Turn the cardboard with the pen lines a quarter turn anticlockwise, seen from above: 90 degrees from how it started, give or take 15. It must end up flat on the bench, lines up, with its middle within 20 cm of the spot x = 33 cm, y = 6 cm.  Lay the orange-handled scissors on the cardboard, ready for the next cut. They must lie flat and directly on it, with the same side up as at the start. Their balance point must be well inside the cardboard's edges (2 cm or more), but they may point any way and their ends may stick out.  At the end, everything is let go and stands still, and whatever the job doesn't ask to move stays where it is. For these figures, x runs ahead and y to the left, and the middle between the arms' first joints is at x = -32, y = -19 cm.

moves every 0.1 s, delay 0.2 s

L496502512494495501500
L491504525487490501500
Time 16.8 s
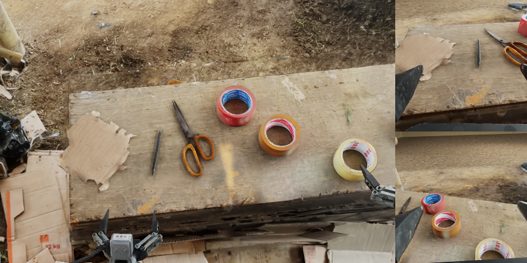C565 R594732344463529588593502538102e630739192 L464773326503532595600497498102e463746164

L491496535489491501500e497535554
L489496536490492501500e490531560
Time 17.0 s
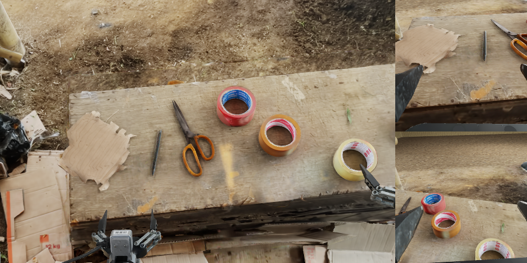C565 R594732344463529588593502538102e630739192 L462776328497540591600498504102e464749169

L491500526492495501500
L491501526493495500500
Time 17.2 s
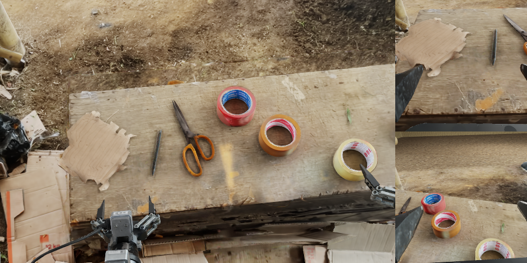C565 R594732344463529588593502538102e630739192 L460776335490548587599500511102e463756179

L486507529489494501500
L486506529490495502500e427483570
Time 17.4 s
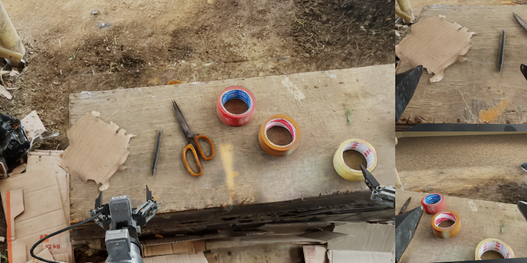C565 R594732344463529588593502538102e630739192 L458776340487553584599499516102e456759190

L484505531490495502500e452482567
L483507531489494501500
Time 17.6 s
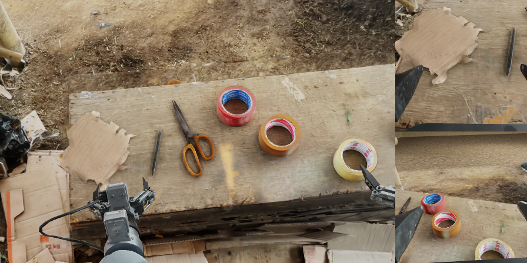C565 R594732344463529588593502538102e630739192 L455778345484560578598500521102e439756203

L482504531491494502500
L482507530490494500500e482481555
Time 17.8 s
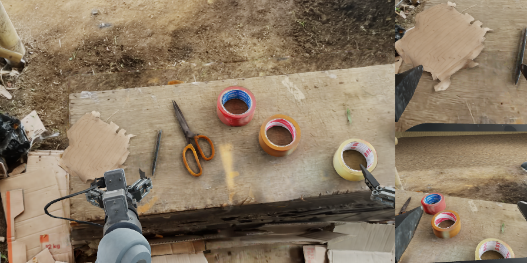C565 R594732344463529588593502538102e630739192 L453780350480566572597502524102e430753216

L480509530489494499500e484477555
L477505531491493501500
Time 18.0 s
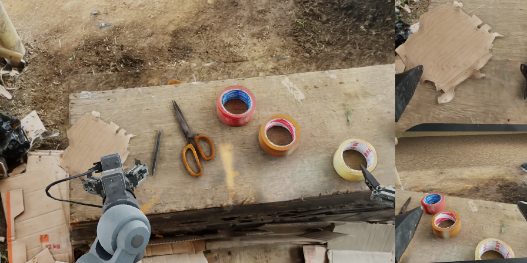C565 R594732344463529588593502538102e630739192 L450781355478570568596504528102e428751225

L479507530490493500500
L482510530489493498500e495474550
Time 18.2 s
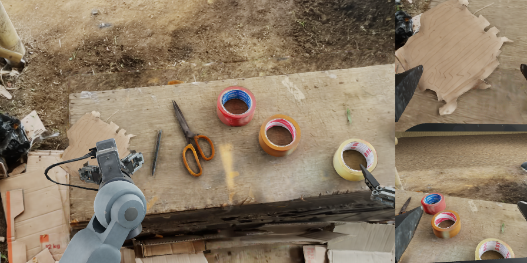C565 R594732344463529588593502538102e630739192 L447783360476576561595505531102e424747237

L477507529490493499500e495471546
L477508528490493499500
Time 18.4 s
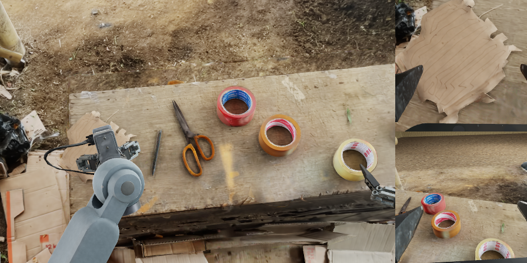C565 R594732344463529588593502538102e630739192 L443785367474582552593506536102e425743248

L478510529489492498500
L481509525490493498500e504466543
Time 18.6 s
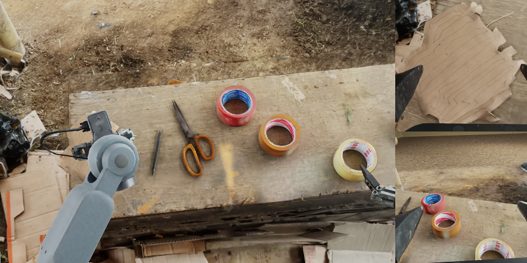C565 R594732344463529588593502538102e630739192 L439787373473585545591508540102e424737258

L478507523490493499500e504463540
L480508521491493499500
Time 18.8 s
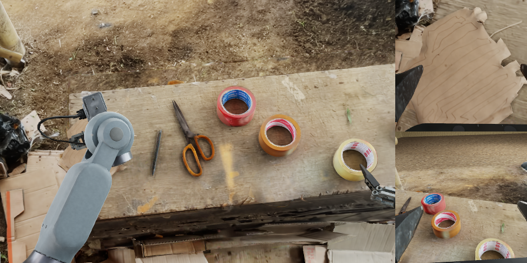C565 R594732344463529588593502538102e630739192 L438788377474589538590508542102e426733265

L484506518493493499500
L486506513494494499500
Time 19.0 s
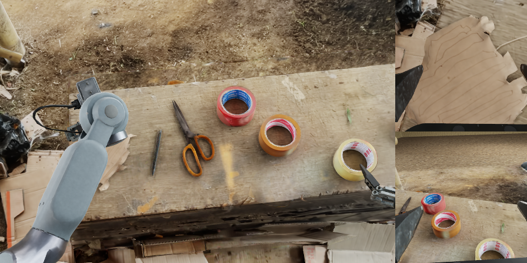C565 R594732344463529588593502538102e630739192 L434790382474591531588510546102e426726273

L490503507496497500500e502474517
L490502506496497500500e504477515
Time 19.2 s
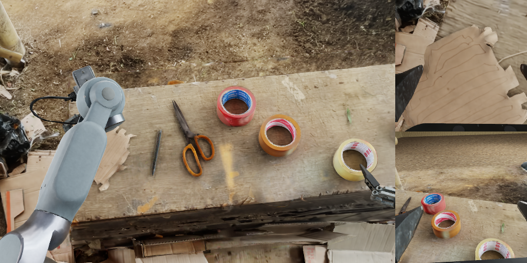C565 R594732344463529588593502538102e630739192 L431792386474594524586511550102e430719281

L490502507496496499500
L492502507496496499500
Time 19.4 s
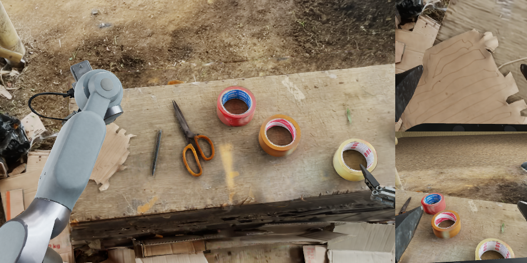C565 R594732344463529588593502538102e630739192 L431792387474594521585512551102e430715284

L492502505497496499500
L491501505497496500500
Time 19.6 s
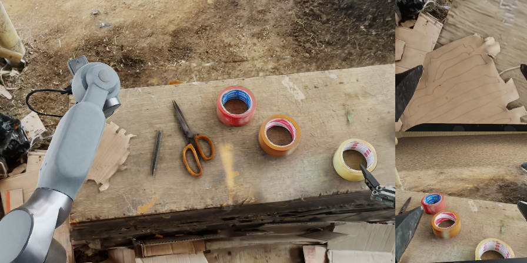C565 R594732344463529588593502538102e630739192 L430793389475595517584512553102e433710288

L492502505497496499500e517467520
L490500506497497500500e522462522
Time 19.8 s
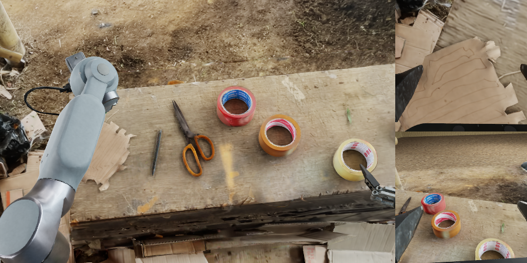C565 R594732344463529588593502538102e630739192 L429794390476596515583512554102e435707290

L482496505498498504500
L483494502499499505500
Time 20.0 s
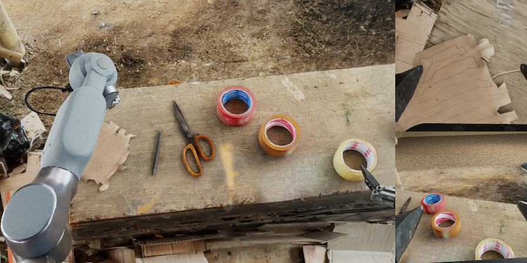C565 R594732344463529588593502538102e630739192 L431796391480597511582510556102e439700295

L494498500
hold
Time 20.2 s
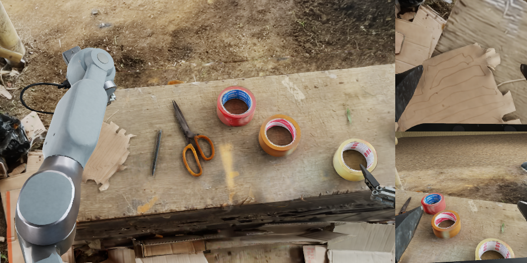C565 R594732344463529588593502538102e630739192 L427795392477597510581513557102e442695298

hold
hold
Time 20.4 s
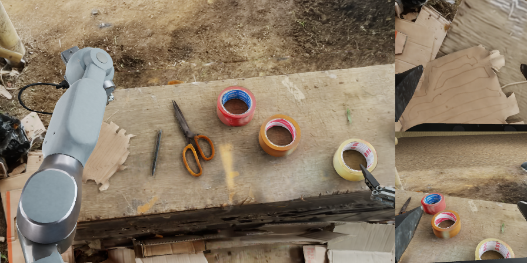C565 R594732344463529588593502538102e630739192 L427795392477597510581514557102e443695298

Le498503498
Le498503498
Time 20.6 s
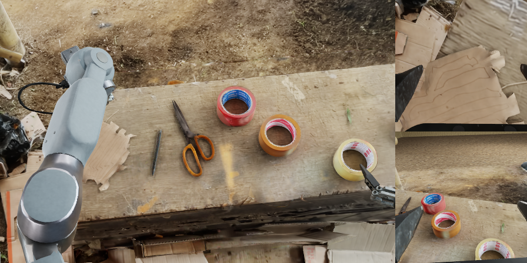C565 R594732344463529588593502538102e630739192 L427794392476597510581514557102e443694298

Le497503498
Le497504498
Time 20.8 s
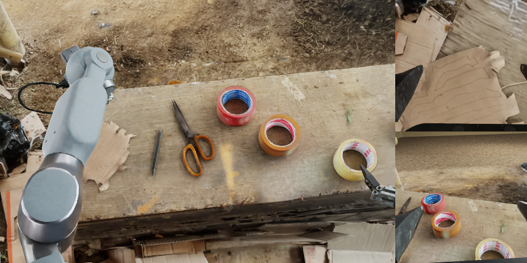C565 R594732344463529588593502538102e630739192 L427794392476597510581514557102e443694298

L500503501
L499506502501500500500
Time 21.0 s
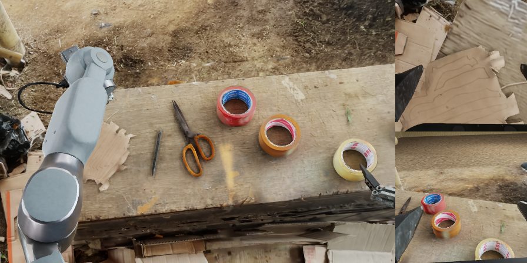C565 R594732344463529588593502538102e630739192 L427794392476597510581514557102e443694298

L497507501502499501500e498509497
L496508500e497512497
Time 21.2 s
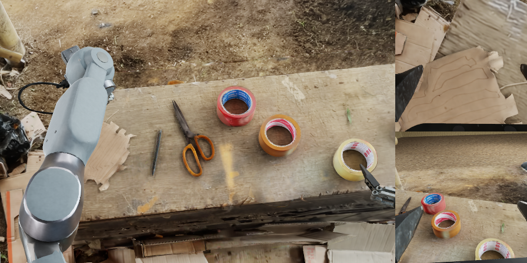C565 R594732344463529588593502538102e630739192 L427795392477597510581513557102e443694298

L501511499501499500500
L500508500
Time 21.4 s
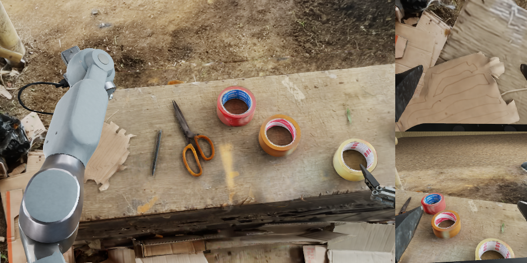C565 R594732344463529588593502538102e630739192 L426796393475596512580514558102e443696298

L500508499
L500508499
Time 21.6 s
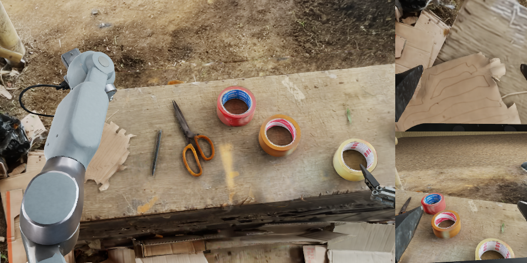C565 R594732344463529588593502538102e630739192 L426797393475596512580513559102e443697298

L499510498
L499510498
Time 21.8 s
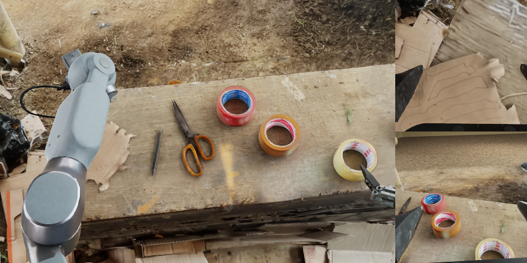C565 R594732344463529588593502538102e630739192 L426798394475596513580513559102e444698298

L499507498
L499503498
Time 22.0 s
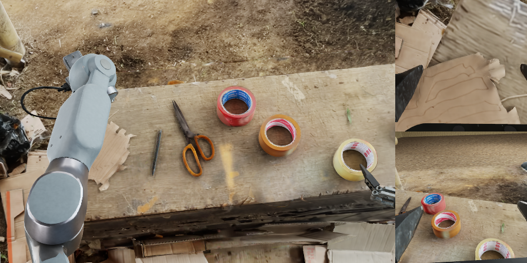C565 R594732344463529588593502538102e630739192 L426800394475596513580513559102e445699298

L498502498
L499502498
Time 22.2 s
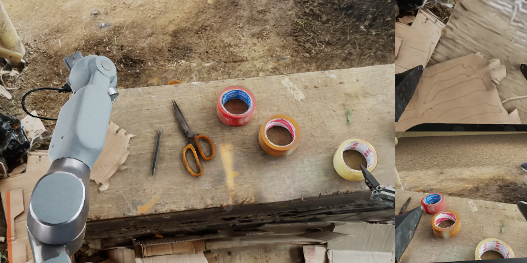C565 R594732344463529588593502538102e630739192 L426800394475596513580513559102e445699298

L499502498
L499502498
L500500500
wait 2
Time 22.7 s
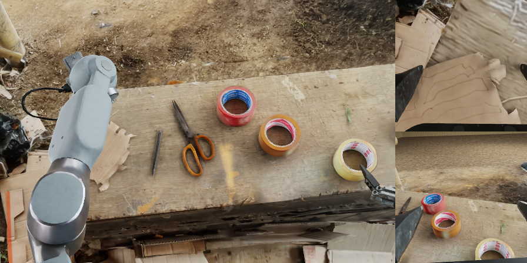C565 R594732344463529588593502538102e630739192 L426800394475596513580513559102e445699298

hold
hold
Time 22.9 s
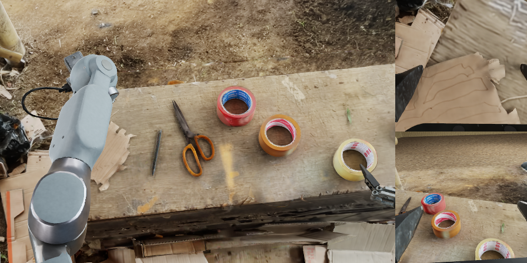C565 R594732344463529588593502538102e630739192 L426800394475596512580513559102e446699298

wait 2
L497500496
L495500493500501500500
L490500485500497500500
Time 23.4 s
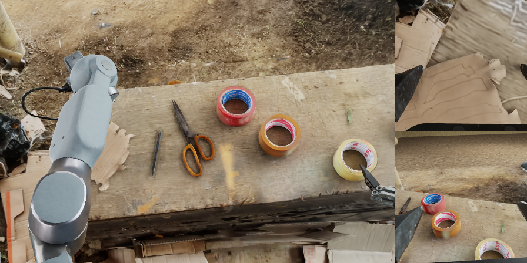C565 R594732344463529588593502538102e630739192 L426800394475596512580513559102e446699298

L488500480499493499500
L490500478499490498500
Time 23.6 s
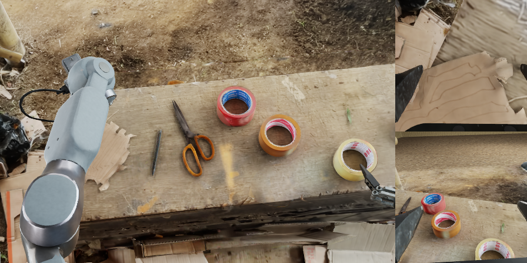C565 R594732344463529588593502538102e630739192 L424800391474596512579514559102e442698297

L489500477499487499500
L491500475499487498500e478510483
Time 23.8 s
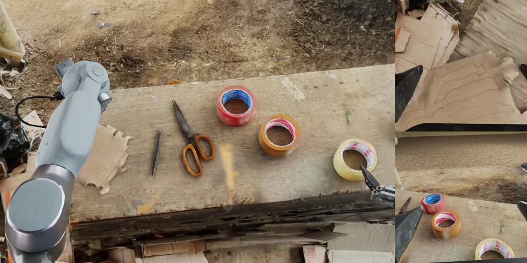C565 R594732344463529588593502538102e630739192 L421800387474596510575514564102e437698294

L493501474500487498500e477513481
L496502474500487497500
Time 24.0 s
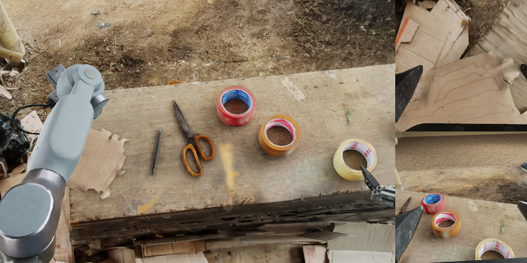C565 R594732344463529588593502538102e630739192 L419800383473596507570514570102e434698293

L498501474500488498500
L499500478500489498500
